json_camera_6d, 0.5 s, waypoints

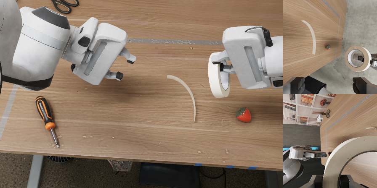R 188 -74 712, -85 7 52, 47 50 72, 20. L -45 -70 785, 88 38 29, 46 -51 -73, 65. Camera 869, 0 -50 -86
{"right": {"position": [0.188, -0.074, 0.712], "rotation": [0.212, -0.862, 0.460, 0.475, 0.502, 0.723], "gripper": 0.020}, "left": {"position": [-0.045, -0.070, 0.785], "rotation": [0.132, -0.773, 0.621, 0.456, -0.509, -0.730], "gripper": 0.065}}

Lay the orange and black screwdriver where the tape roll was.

{"right": {"position": [0.225, -0.040, 0.807], "rotation": [0.166, -0.867, 0.469, 0.904, 0.324, 0.278], "gripper": 0.000}, "left": {"position": [-0.233, -0.040, 0.816], "rotation": [-0.155, -0.730, 0.666, 0.861, -0.430, -0.271], "gripper": 0.066}}
